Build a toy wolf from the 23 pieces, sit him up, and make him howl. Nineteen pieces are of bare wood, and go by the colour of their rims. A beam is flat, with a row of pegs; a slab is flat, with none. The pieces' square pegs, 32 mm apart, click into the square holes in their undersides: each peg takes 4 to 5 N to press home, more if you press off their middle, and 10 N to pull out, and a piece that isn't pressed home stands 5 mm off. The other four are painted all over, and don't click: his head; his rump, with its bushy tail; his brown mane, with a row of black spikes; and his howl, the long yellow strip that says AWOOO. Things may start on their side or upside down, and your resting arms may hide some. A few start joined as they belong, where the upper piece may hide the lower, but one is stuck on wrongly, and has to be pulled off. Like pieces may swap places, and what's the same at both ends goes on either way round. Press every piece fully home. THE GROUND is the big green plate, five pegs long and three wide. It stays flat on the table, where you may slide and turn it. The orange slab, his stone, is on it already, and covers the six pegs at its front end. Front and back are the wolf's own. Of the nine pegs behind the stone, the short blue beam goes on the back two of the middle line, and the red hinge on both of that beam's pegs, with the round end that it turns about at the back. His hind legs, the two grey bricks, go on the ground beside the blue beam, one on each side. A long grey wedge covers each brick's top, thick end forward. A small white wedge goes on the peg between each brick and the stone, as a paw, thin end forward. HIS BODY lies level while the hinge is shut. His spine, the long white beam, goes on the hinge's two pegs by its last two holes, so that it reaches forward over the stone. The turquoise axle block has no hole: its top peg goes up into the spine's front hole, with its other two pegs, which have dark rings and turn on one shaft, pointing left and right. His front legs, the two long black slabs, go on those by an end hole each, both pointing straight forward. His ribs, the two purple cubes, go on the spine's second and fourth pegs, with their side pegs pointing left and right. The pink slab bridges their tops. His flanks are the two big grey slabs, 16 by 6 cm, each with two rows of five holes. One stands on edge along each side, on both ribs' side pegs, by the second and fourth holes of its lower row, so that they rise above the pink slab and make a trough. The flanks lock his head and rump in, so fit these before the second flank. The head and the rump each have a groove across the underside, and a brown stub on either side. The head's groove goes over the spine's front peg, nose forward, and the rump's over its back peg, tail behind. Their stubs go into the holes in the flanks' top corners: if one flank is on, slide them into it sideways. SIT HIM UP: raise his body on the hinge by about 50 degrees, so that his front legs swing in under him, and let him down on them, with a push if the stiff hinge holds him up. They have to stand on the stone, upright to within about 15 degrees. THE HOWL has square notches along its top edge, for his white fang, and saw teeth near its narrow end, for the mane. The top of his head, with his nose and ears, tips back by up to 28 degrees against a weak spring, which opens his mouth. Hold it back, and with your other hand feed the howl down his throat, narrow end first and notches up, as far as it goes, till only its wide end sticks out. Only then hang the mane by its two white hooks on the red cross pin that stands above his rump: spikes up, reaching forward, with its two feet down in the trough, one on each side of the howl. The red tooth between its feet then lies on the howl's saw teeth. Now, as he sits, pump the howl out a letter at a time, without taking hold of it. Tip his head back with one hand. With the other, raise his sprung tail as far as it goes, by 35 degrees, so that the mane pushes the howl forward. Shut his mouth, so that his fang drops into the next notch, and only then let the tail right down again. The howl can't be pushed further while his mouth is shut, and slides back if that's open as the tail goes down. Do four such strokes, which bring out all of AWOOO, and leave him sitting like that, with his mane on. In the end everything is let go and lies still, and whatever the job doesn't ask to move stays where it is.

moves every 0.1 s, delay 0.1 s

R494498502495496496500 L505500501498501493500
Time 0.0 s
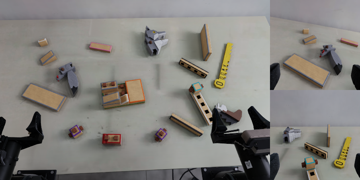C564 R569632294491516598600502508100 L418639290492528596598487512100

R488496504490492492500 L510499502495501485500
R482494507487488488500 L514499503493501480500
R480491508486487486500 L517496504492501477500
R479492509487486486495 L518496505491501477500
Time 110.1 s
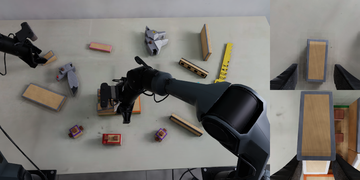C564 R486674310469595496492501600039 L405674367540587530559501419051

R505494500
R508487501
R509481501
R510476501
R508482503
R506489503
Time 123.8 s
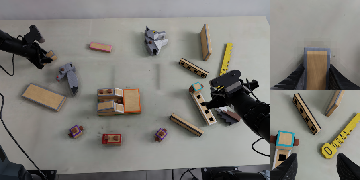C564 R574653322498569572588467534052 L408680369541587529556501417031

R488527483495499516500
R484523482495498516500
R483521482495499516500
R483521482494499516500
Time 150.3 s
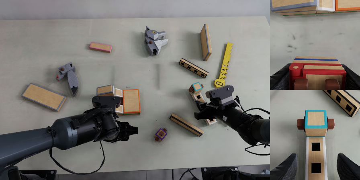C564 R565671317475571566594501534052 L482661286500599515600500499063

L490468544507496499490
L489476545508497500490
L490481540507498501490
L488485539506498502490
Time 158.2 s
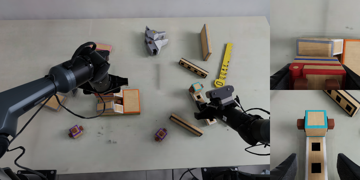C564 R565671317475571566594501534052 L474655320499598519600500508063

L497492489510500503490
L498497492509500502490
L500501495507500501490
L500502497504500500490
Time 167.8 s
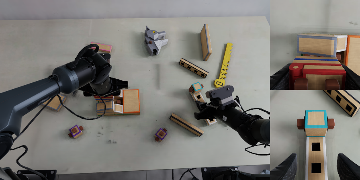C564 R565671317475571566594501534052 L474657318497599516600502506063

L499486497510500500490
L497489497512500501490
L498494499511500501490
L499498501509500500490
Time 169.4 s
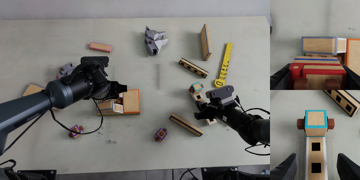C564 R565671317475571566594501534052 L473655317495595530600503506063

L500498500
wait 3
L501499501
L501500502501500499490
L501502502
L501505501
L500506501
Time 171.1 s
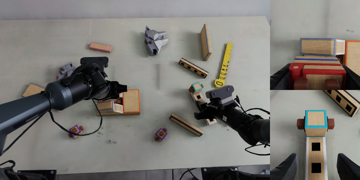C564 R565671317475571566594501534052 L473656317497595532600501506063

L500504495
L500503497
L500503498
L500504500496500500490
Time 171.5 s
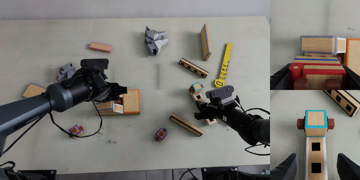C564 R565671317475571566594501534052 L473656316496595532600502506063

L499505502492500500490
L499505503489500500490
L498507502487499501490
L497508500487500501490
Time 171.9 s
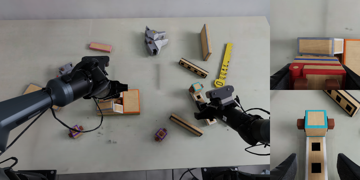C564 R565671317475571566594501534052 L474656318498596527600500505063

L497509500488500501490
L498509500490500501490
L498509500492499501490
L499511499495499501490
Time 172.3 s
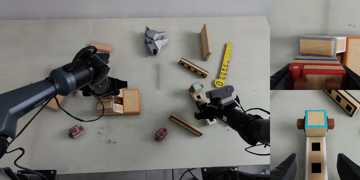C564 R565671317475571566594501534052 L473657318498598518600501505063

L498513498496499501490
L498516498496500501490
L498519498496500501490
L498520498496500501490
L499522498496500501490
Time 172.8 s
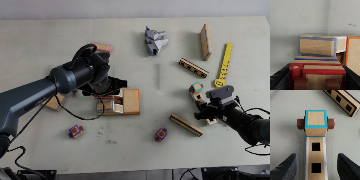C564 R565671317475571566594501534052 L473657318498599517600501505063

L500500500500500500490
hold
L500503500
L500503500
L499500499
L499496499
L500493499
L499491499
L499490498503500501490
L499491497507499501490
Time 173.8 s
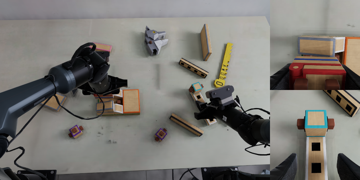C564 R565671317475571566594501534052 L474655319498598518600501505063

L499493495510499502490
L499496495511499502490
L500500498509499501490
L500504500506500500490
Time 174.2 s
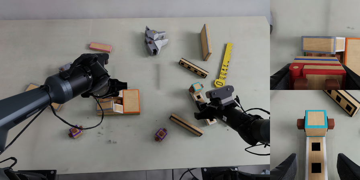C564 R565671317475571566594501534052 L473653317495596528600503506063

L500504501
L501503500
hold
hold
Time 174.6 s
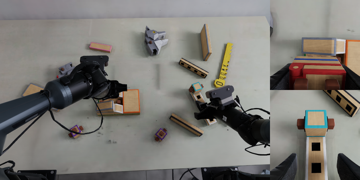C564 R565671317475571566594501534052 L473654317495595531600503506063

hold
hold
L500503500
L501506501
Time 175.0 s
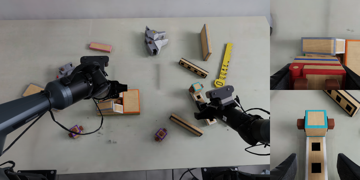C564 R565671317475571566594501534052 L473654317496595532600503506063

L501506501
L501506501
L500507500
L500507500
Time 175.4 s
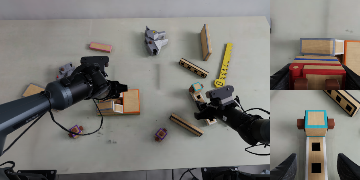C564 R565671317475571566594501534052 L473654317497594533600502506063

L499507499
L500508499
L499509500
L500508498
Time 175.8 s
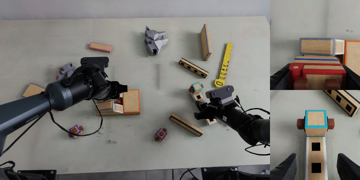C564 R565671317475571566594501534052 L473655317497594533600501506063

L500508496
L499507495
L499506496
L500505498
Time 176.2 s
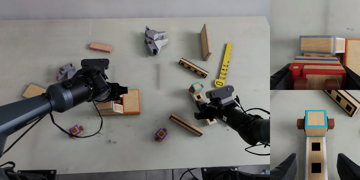C564 R565671317475571566594501534052 L473656316497594533600502506063

L499505498
L499505499498500500490
L498506500496500500490
L498507501492500500490
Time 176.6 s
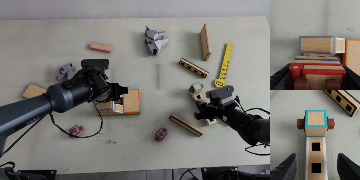C564 R565671317475571566594501534052 L474656316497594533600501506063

L498507502487500500490
L498507502487499501490
L497507500488499501490
L497508500489499501490
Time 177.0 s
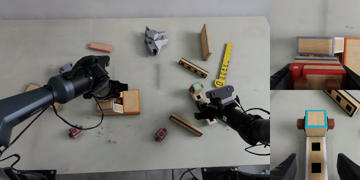C564 R565671317475571566594501534052 L474657318498597525600500505063

L497508500489500501490
L498509500491500501490
L498511499494500501490
L498513499495499501490
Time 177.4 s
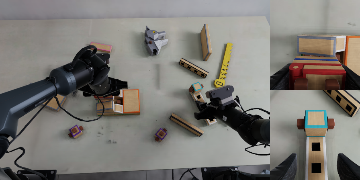C564 R565671317475571566594501534052 L474657318498598518600501505063

L498516499496499501490
L498516499496499501490
L498515499497499501490
L500513499
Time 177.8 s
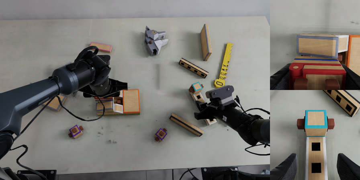C564 R565671317475571566594501534052 L473660318498599516600502505063

L500514499
L500513498
L500513498
L499514499
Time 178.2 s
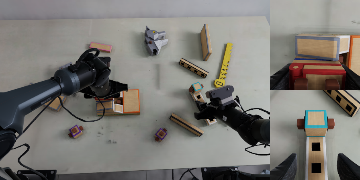C564 R565671317475571566594501534052 L474662318498599516600502505063

L499515499
L499513499
L499513498
L499514498
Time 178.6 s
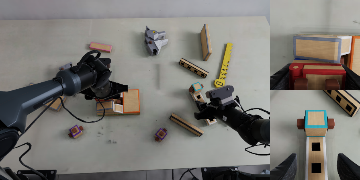C564 R565671317475571566594501534052 L474664318498599515600501505063

L499515498
L498514499
L498514498
L498512498
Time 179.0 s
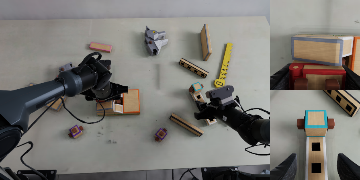C564 R565671317475571566594501534052 L474667318498599515600501505063

L498511498
L498510498
L497510498
L497510499
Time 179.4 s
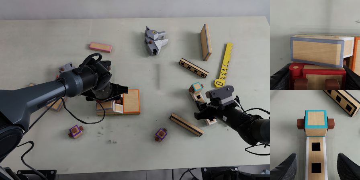C564 R565671317475571566594501534052 L474668318499599516600501506063

L496511500
L497512499
L497512499
L498513499
L498514499
L498514499
L498514499
L498514499
L498514499
L498514499
L497514499
L498514499
L498514499
L498513499
L498513499
L497510499
L498506498
L498503498
L498500499
L497496499
L498493499
L499490499
L499489499
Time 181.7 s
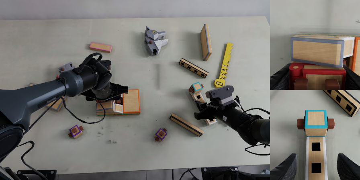C564 R565671317475571566594501534052 L474667318498599515600501506063

L499487499499500500490
L499487499
L500487500
L500487500
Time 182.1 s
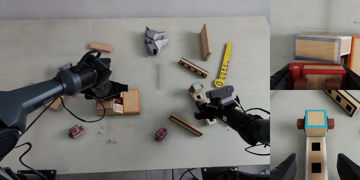C564 R565671317475571566594501534052 L474664318498599515600501506063

L500486499499500499490
L500486499
L500486500
L500487500
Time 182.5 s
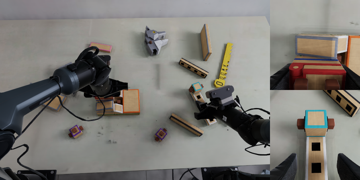C564 R565671317475571566594501534052 L474660318498599516600501505063

L499487500
L499486499499499500490
L499488498503499500490
L499489497507500501490
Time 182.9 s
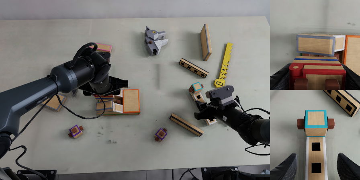C564 R565671317475571566594501534052 L474656318498599516600501505063

L498492497510500501490
L497494498512500502490
L498499500510499501490
L499503501507499501490
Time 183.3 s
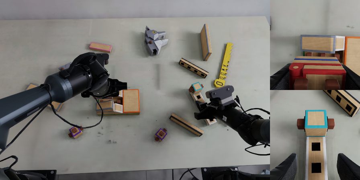C564 R565671317475571566594501534052 L473653317496596528600502505063

L500503501503500500490
hold
hold
hold
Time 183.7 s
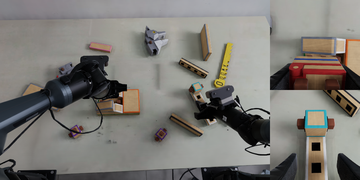C564 R565671317475571566594501534052 L473654317496595531600502506063

hold
L500503501
L500505501501501500490
L500506501
L499506501
L499505501
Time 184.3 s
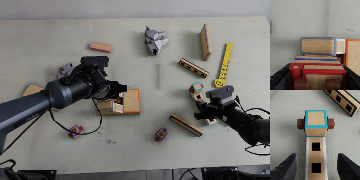C564 R565671317475571566594501534052 L473655318497595532600502505063

L500504500
L500505500
L500505500
L500505498
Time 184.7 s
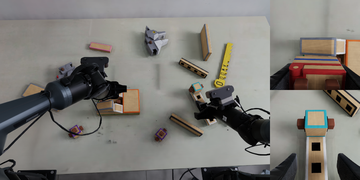C564 R565671317475571566594501534052 L473656318497595532600501504063

L500505497
L500504496
L500503496
L500503497
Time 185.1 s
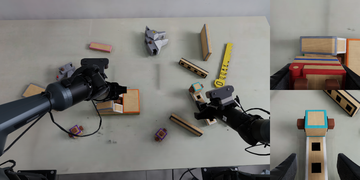C564 R565671317475571566594501534052 L473656317497595532600502505063

L500502497
L499503499497499501490
L498504500494499501490
L498505501490499500490
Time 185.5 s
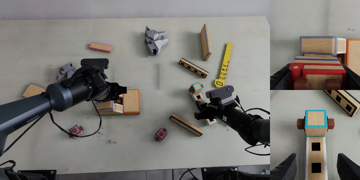C564 R565671317475571566594501534052 L473656317498595532600501504063

L498506502487499500490
L497507501487499501490
L498507500488499501490
L498508500490500501490
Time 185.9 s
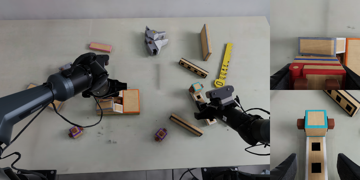C564 R565671317475571566594501534052 L473657318498597523600501504063

L498508500491500501490
L498511499493499501490
L498513499495499502490
L498516499496499502490
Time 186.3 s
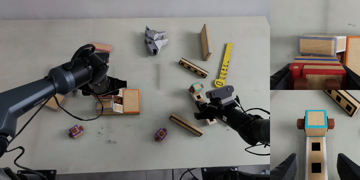C564 R565671317475571566594501534052 L473657319499598518600501503063

L498518498496499502490
L498519498496499502490
L499522498496499502490
L500500500500500500490
hold
L500503500
L500503500
L499500499
L499497498
L499494497498500501490
L498491496
L498490496502499501490
L499491495505498502490
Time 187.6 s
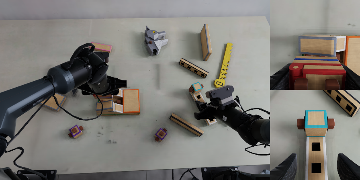C564 R565671317475571566594501534052 L473656318499598518600501504063

L499493495509498502490
L499495496511498502490
L500499498509499501490
L501502500506499501490
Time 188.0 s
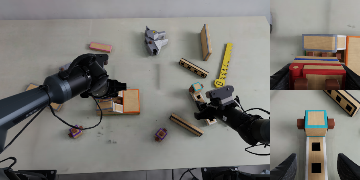C564 R565671317475571566594501534052 L472653317496596527600503505063

L500503501
hold
hold
hold
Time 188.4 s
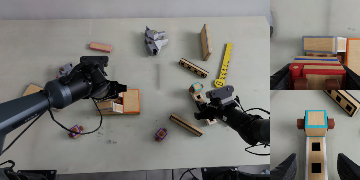C564 R565671317475571566594501534052 L472654317495595531600503505063

hold
L502501501
L503502502500500499490
L503505502
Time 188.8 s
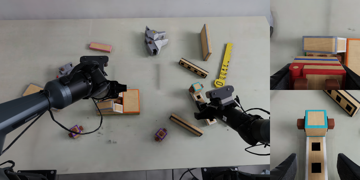C564 R565671317475571566594501534052 L473654317495595531600503506063

L502507502
L501508501
L500508500
L499508500
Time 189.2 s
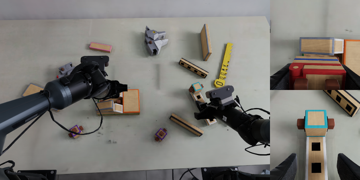C564 R565671317475571566594501534052 L473654317497595532600501505063

L499508500
L499508500
L499508500
L499508500
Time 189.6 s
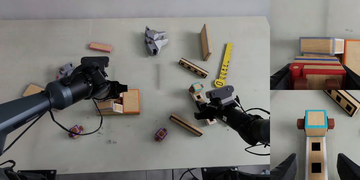C564 R565671317475571566594501534052 L473655317497595532600501505063

L499507498
L499507496
L499506496
L500505496
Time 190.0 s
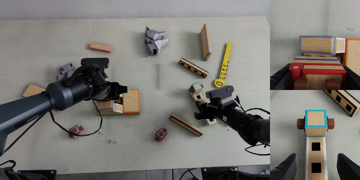C564 R565671317475571566594501534052 L473656317497595532600502506063

L500504497
L500504497
L499506498495500501490
L498507500491500501490
